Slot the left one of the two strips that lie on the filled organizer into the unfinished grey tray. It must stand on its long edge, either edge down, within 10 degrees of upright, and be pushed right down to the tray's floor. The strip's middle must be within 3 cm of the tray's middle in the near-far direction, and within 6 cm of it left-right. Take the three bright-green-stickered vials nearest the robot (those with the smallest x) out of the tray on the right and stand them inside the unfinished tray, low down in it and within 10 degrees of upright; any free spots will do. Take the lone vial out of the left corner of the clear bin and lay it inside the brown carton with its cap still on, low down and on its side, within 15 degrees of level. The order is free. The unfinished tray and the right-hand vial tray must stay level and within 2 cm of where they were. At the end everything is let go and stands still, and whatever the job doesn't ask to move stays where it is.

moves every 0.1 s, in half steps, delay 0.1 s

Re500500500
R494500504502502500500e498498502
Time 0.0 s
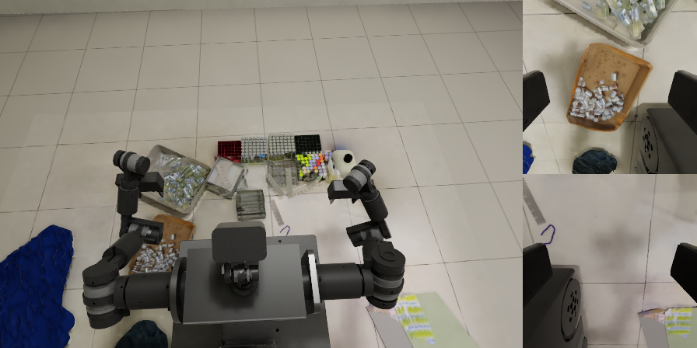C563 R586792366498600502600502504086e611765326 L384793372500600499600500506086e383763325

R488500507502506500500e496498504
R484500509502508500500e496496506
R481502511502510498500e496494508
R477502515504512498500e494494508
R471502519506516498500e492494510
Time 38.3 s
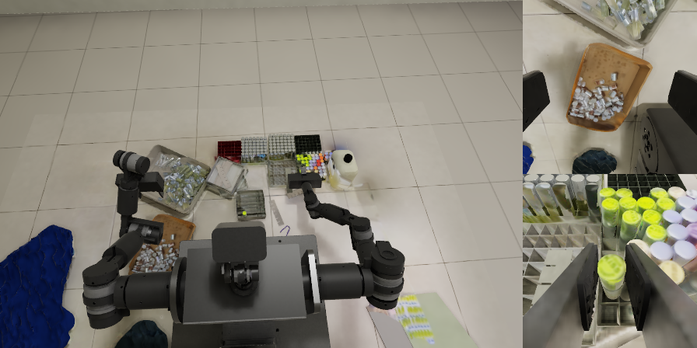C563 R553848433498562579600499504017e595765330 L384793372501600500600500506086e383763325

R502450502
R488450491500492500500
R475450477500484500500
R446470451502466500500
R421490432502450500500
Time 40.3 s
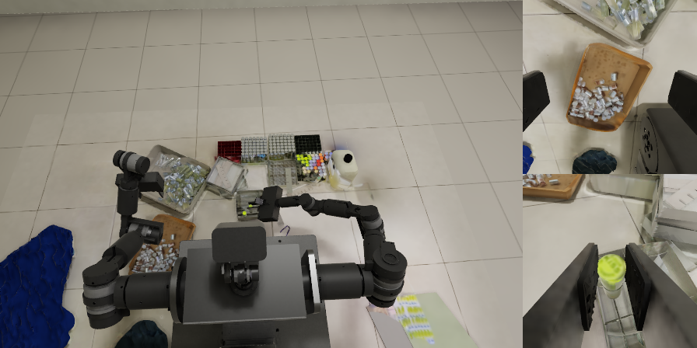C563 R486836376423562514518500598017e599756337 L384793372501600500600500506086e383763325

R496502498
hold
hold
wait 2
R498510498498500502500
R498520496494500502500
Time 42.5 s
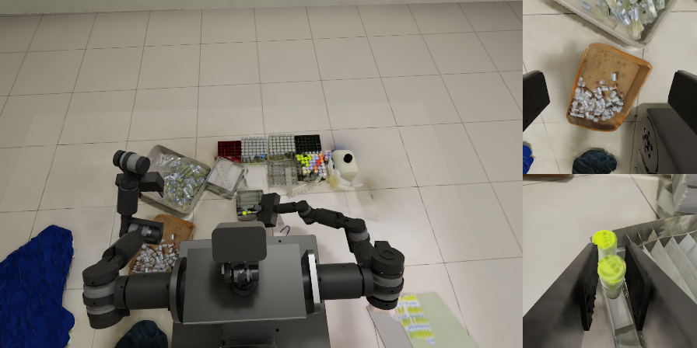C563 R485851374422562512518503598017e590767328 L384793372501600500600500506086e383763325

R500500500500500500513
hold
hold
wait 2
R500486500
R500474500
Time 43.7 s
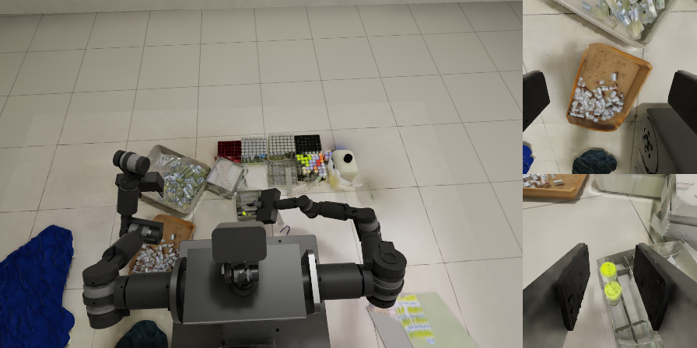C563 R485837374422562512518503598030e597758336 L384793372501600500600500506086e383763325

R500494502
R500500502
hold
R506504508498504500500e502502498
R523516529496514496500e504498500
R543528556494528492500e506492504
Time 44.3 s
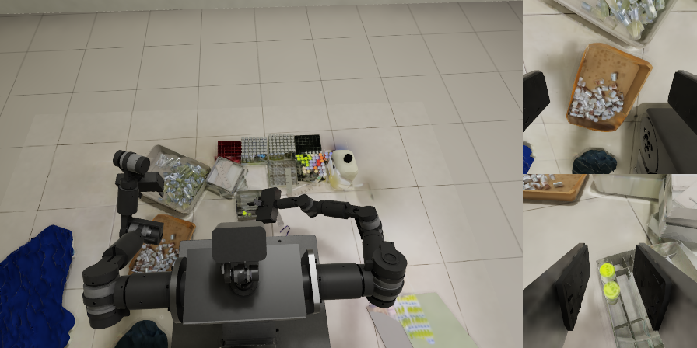C563 R486837375423562514520504598030e598756337 L384793372501600500600500506086e383763325

R568536581495540488500e508490506
R590538598495548488500e510486506
R611536615499556488500e512484509
R628528624498566490500e512482509
R642516625502568492500e512478511
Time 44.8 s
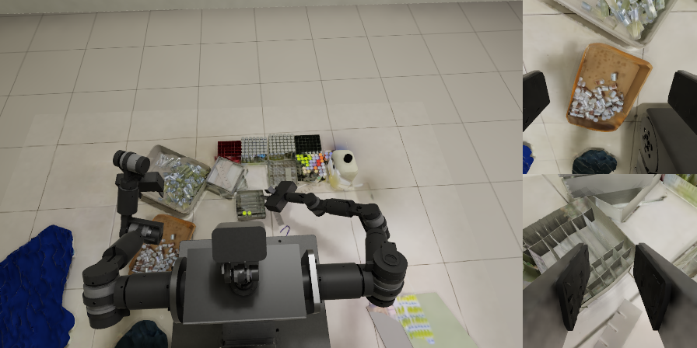C563 R508846400442570541561505579030e601754338 L384793372501600500600500506086e383763325

R650502621508564494500e514480511
R651488611512562499500e514482509
R646476599516558501500e512482507
R632470584518550503500e512484507
R611468565516540505500e510488504
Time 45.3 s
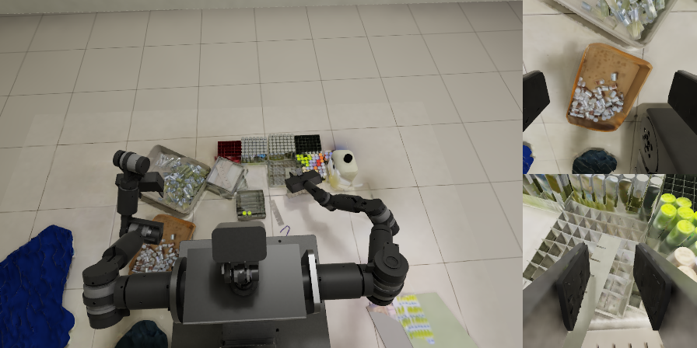C563 R547844429476565572595499532030e604749340 L384793372501600500600500506086e383763325

R578472544512528505500e508492502
R549482526508516502500e504494502
R518494509504506500500e500498502
R504498502
hold
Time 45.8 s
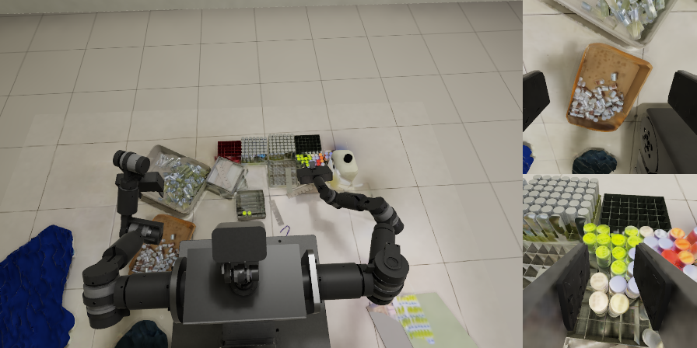C563 R562839438489559580599500514030e605747341 L384793372501600500600500506086e383763325

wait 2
R498508502
R496514506
R494528510500500500508
R487538513500500500508e465550478
R488532507498500500505e471544479
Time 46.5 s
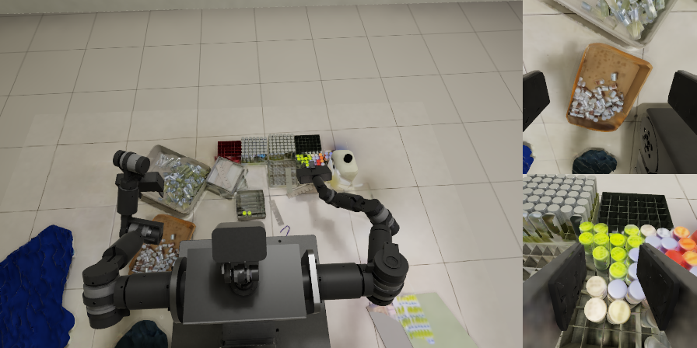C563 R562843440490558581599499513036e602750340 L384793372501600500600500506086e383763325

R490526502
R496512502
R496502500
hold
hold
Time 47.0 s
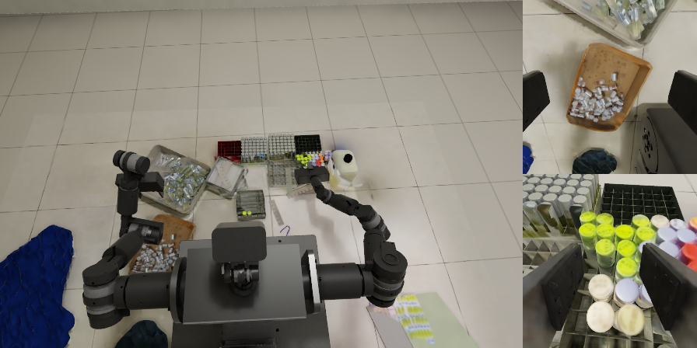C563 R560847441490559580599499513040e597757337 L384793372501600500600500506086e383763325

hold
R500508500
R502516500
R500512498
R498504498
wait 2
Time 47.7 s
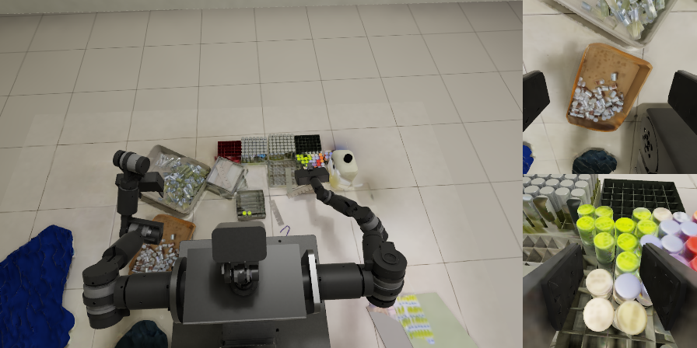C563 R561849441490559580599499513040e596758336 L384793372501600500600500506086e383763325

R498504504
R496508506
R492506506
R492502506
R494500504500500500517
R498500500500500500517
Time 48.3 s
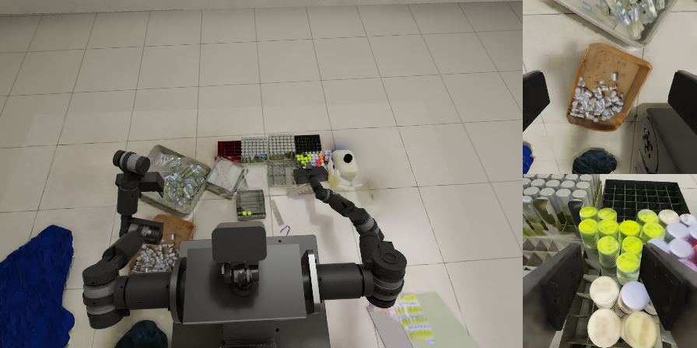C563 R559850442490559580599499513046e592760335 L384793372501600500600500506086e383763325

R500502500500500500505
hold
hold
hold
R500502502
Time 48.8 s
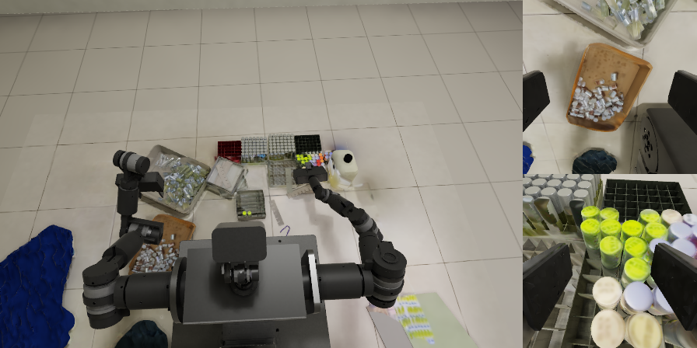C563 R559850443490559580599500513056e591760335 L384793372501600500600500506086e383763325

R500504506
R498504506
R500506506
R502504504500500500495
R502502500500498498495
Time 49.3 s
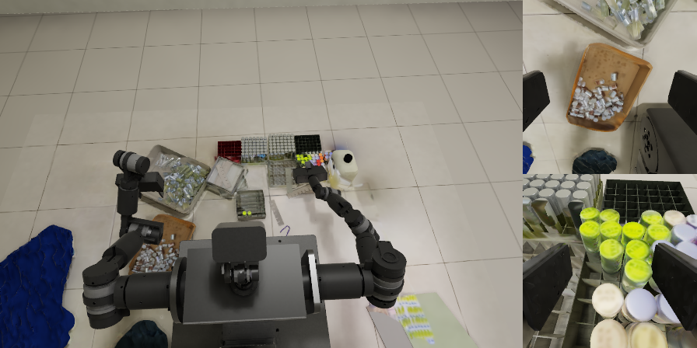C563 R559851444490559580599500513055e588761334 L384793372501600500600500506086e383763325

R508502500500500498492
R512500503500500500492
R512500503500500500492
R514500503500500498492
R512500501500500500492
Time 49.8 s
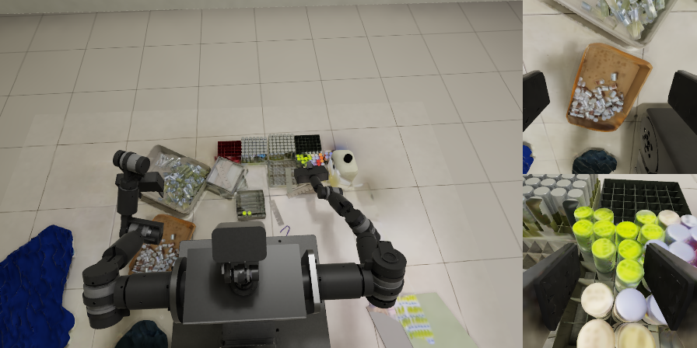C563 R560851444489559580599499514043e589761335 L384793372501600500600500506086e383763325

R512500501500500500492
R514500503500500500492
R510500502500502500492
R506502502500500498492
R504502500500500500492
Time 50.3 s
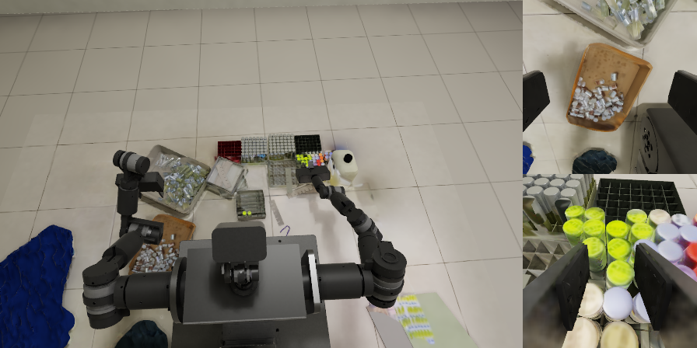C563 R562851444489559580599500513029e590761335 L384793372501600500600500506086e383763325

R502500500500500500492
R502500500500500500492
R502500500500500500492
R500502500500500500493
R502500500500500500495
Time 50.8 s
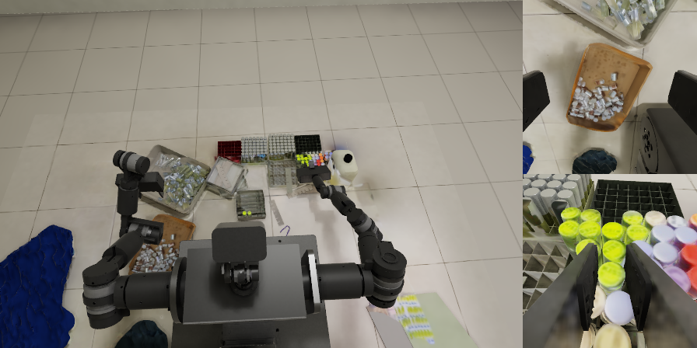C563 R563851445489558581599500513017e590760335 L384793372501600500600500506086e383763325

hold
hold
R500500500500500500506
hold
R500492500
R500484502
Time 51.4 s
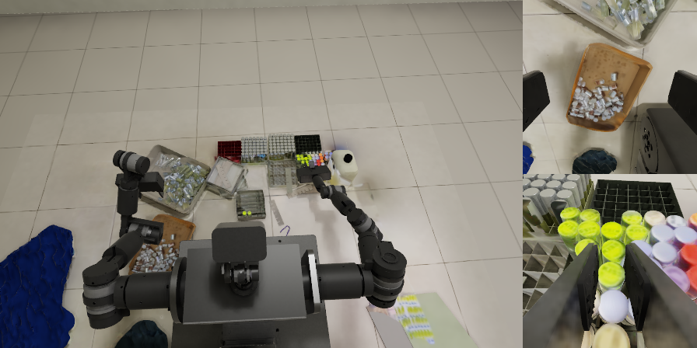C563 R563851444489559580599499514017e591760335 L384793372501600500600500506086e383763325

R502472502
R502464502
R504452504
R504444504
R502426502
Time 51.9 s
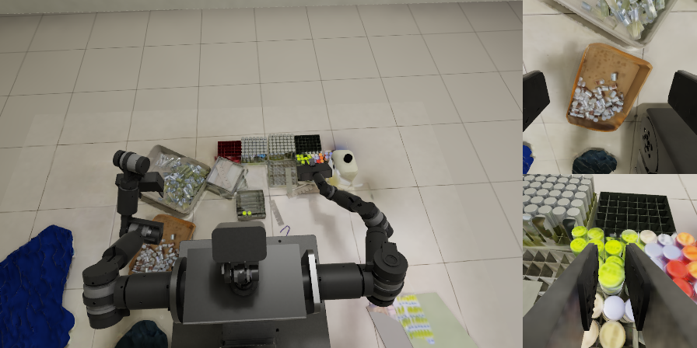C563 R563842444489559580599499514017e600753339 L384793372501600500600500506086e383763325

R498412498e553446513
R471436473500484500500e563478489
R443474443500468502500
R426500422500458500500
R418504416500454500500
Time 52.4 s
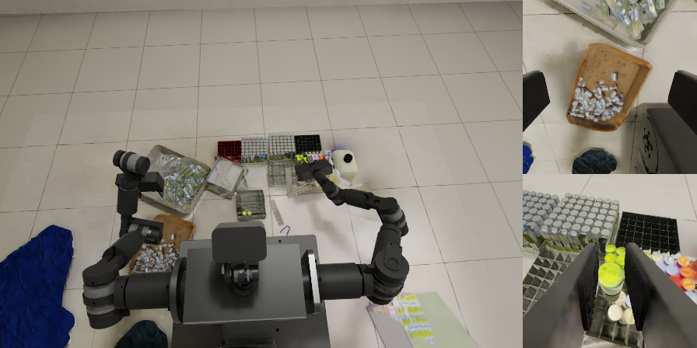C563 R554828436476559577595499530017e614745339 L384793372501600500600500506086e383763325

R414508412500452500500
R416506416500454500500e522536465
R414508414500454500500e514540465
R414508414500454502500
R412508412500452500500
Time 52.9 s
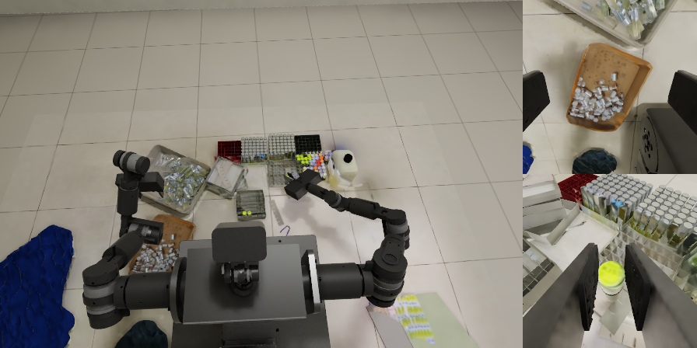C563 R530830413445559559573499568017e620752331 L384793372501600500600500506086e383763325

R412508410498454500500
R410506410498454500500
R412506412500454500500
R416506416500454502500
R418506418500456502500
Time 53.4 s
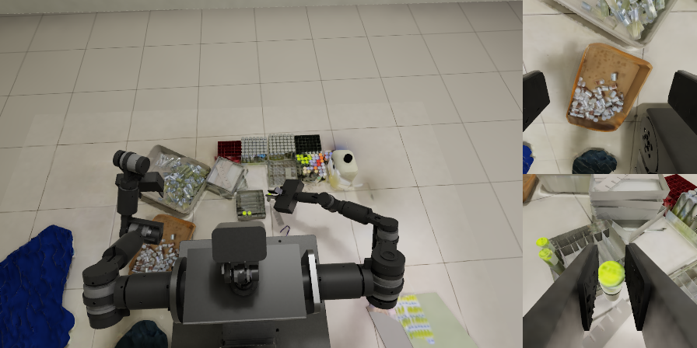C563 R507832389425560530536499593017e614760327 L384793372501600500600500506086e383763325

R431512439498472500500
R442518457498484500500
R459520474500492500500
R471516483
R486508491
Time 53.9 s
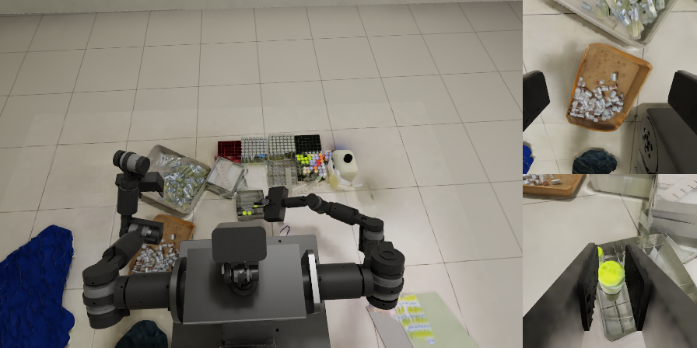C563 R492836376421560514517500598017e604764328 L384793372501600500600500506086e383763325

R496502498
hold
hold
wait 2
R494508498498500498500
R490516496496500494500
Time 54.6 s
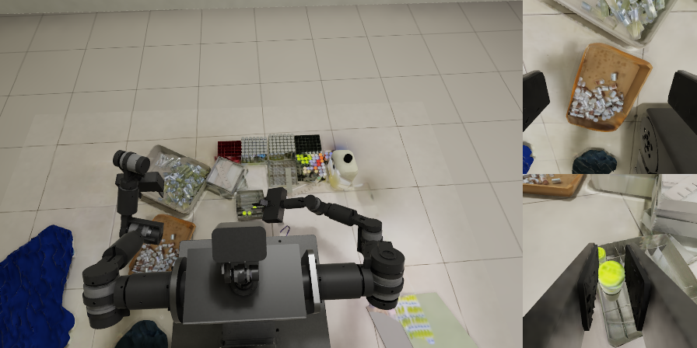C563 R491837376421560514517500598017e603765328 L384793372501600500600500506086e383763325

R492520494
R496520496
R500520494
R500516492
R500516496
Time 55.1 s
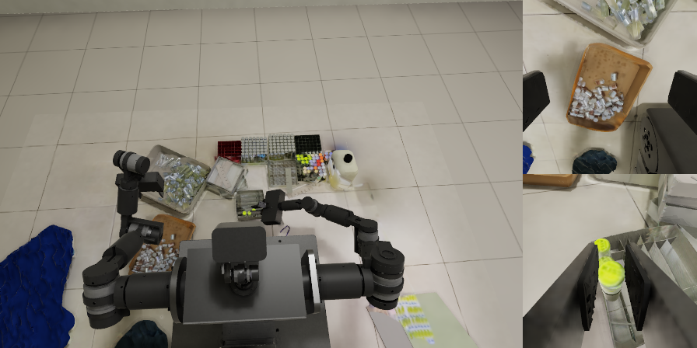C563 R490843374423562513517501598017e600766327 L384793372501600500600500506086e383763325

R498518498
R498524500
R500532502
R498526500
R496516498
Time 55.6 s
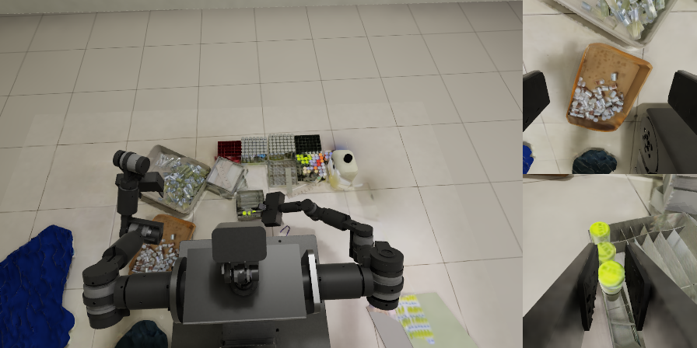C563 R491849375423562513517500598017e596770324 L384793372501600500600500506086e383763325

R500508500
hold
hold
hold
R498500500500500500514
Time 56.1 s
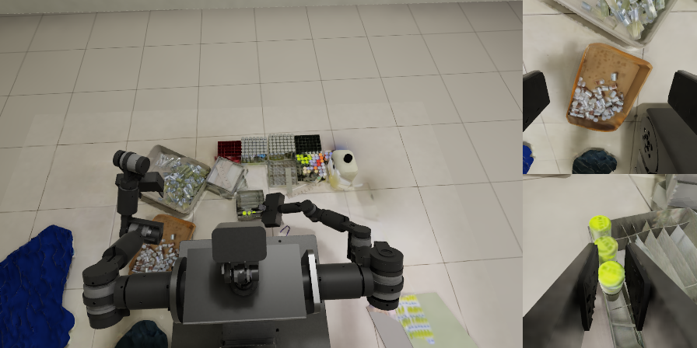C563 R490850374423562513517501598017e594771323 L384793372501600500600500506086e383763325

R500500500500500500513
hold
hold
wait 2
R500486500
R500474500
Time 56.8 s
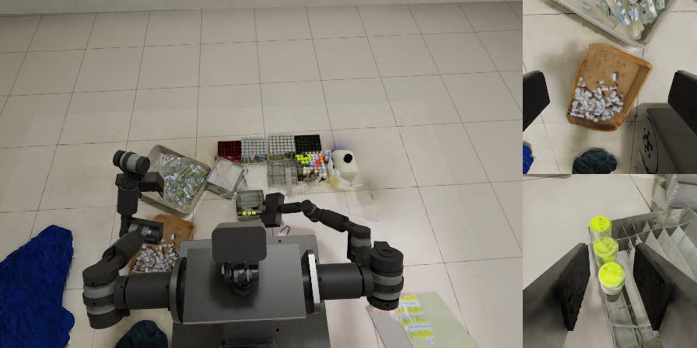C563 R490850374423562513517501598030e595770324 L384793372501600500600500506086e383763325

R510454502
R518438503
R540434508
R554436507
R546456506
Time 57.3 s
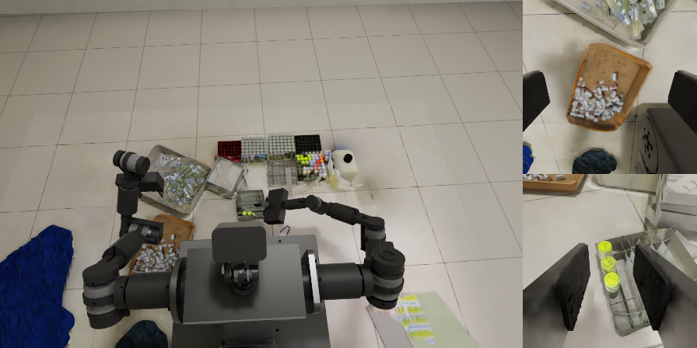C563 R495836374422562513517502598030e606762329 L384793372501600500600500506086e383763325

R530474505
R512488503
R504496502
hold
hold
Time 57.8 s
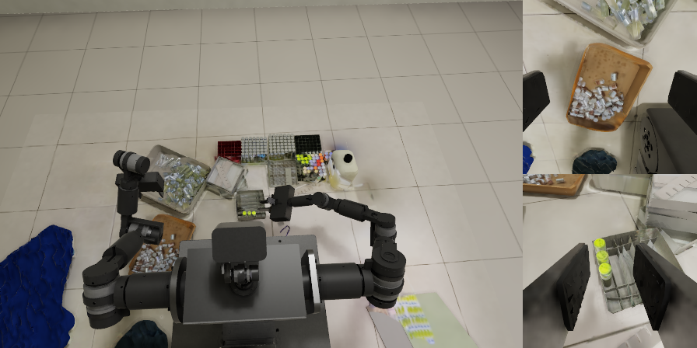C563 R500830375423562513518501598030e613758330 L384793372501600500600500506086e382763325

L494510508504500500500
L489522516506502502500
L476548533512504507490
L464568550520506507490
L455582560522508509487
L449594568526508511489
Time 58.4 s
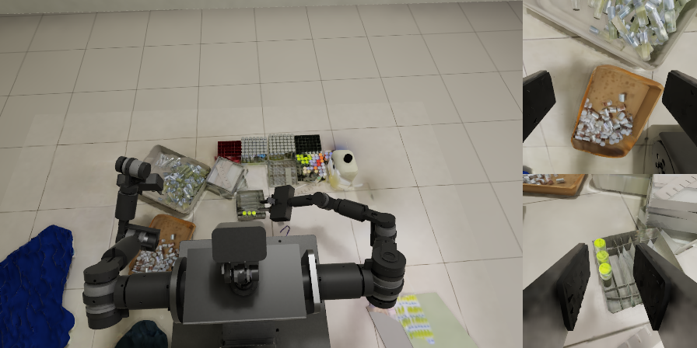C563 R500830375423562513518501598030e613758330 L378804382497599512600503502074e378768319

L449596568526508511487
L449596566526508509490
L449594568526508509487
L449596568526506511489
L455590564526506509489
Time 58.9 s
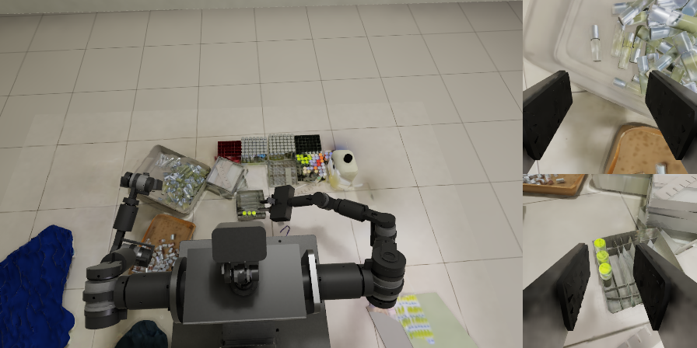C563 R500830375423562513518501598030e613758330 L365829401489593536599513497051e372774308

L459590556522508509492
L470584543510504504500
L478580533
L487556525
L493534518
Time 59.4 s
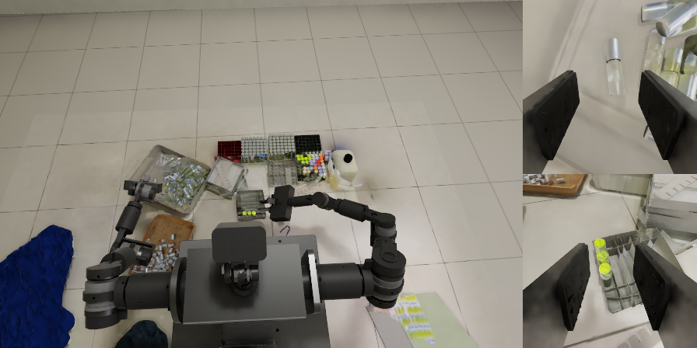C563 R500830375423562513518501598030e613758330 L356853412486588546598518496042e372774309

L498514510
hold
hold
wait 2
L502512500500498498495
L504524500498496496495
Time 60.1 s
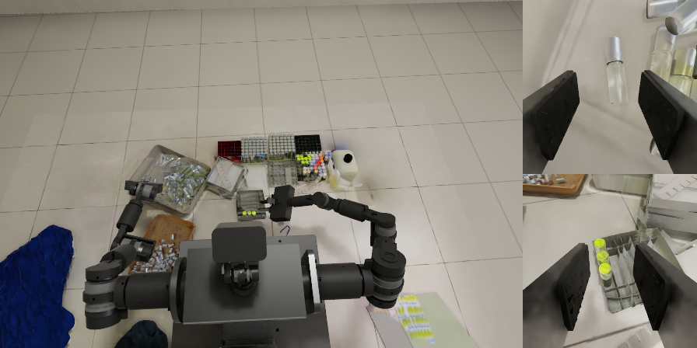C563 R500830375423562513518501598030e613758330 L355856414486587547598518496040e373772313

L504534504498494496492
L504538508498494496494
L504530508
L502518508
L502512506
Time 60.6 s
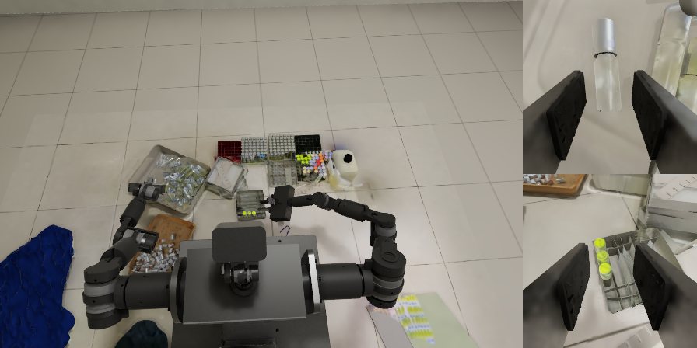C563 R500830375423562513518501598030e613758330 L356865415487589544599515499032e376767320

L502512504
L502506502500500500495
L500500502500500500495
L500500500500500500492
L500500500500500500492
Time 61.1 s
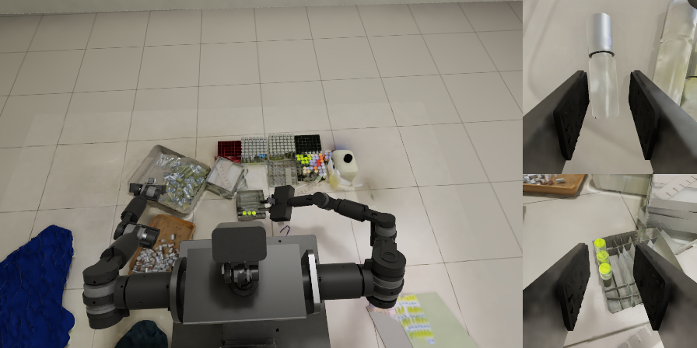C563 R500830375423562513518501598030e613758330 L356867415487589544599515499025e378764323

L500500500500500500492
L500500500500498500493
L500500500500498500494
L500498502500500500495
L500500500500500500495
